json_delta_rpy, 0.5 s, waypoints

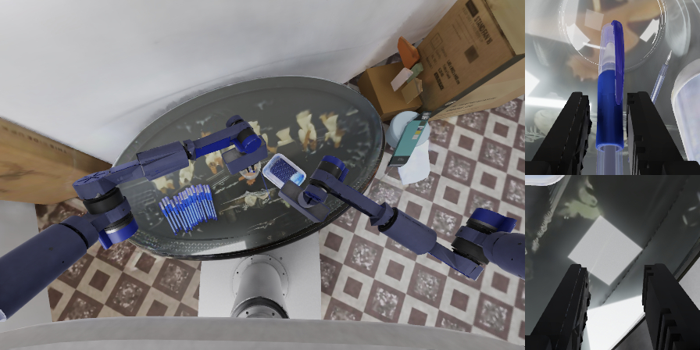R 294 -122 139, 0 0 -100, -59 -81 0, 20. L 436 50 80, -18 -10 -98, 50 -87 0, 14. Base. Head 0 76. Camera 216 0 932, 22 0 -97, 2 -100 0

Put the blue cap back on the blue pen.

{"right": {"position": {"x": -0.2, "y": -0.2, "z": -0.1}, "rotation": {"roll": 0.0, "pitch": 0.1, "yaw": 0.0}, "grip": 0.25}, "left": {"position": {"x": -1.0, "y": -3.3, "z": 1.5}, "rotation": {"roll": -0.4, "pitch": -0.1, "yaw": -0.3}, "grip": 0.27}, "head": {"pan": -0.1, "tilt": -0.1}}
